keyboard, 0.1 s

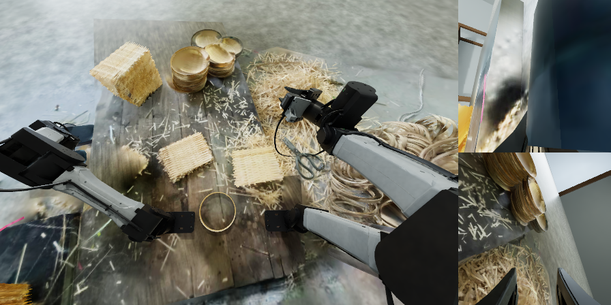R 195 348 349, -57 21 80, 24 -88 41, 35. L -759 551 121, -64 35 -68, -11 84 54, 8. Camera 631, 1 93 36, 100 -1 0

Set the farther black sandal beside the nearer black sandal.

L> x8
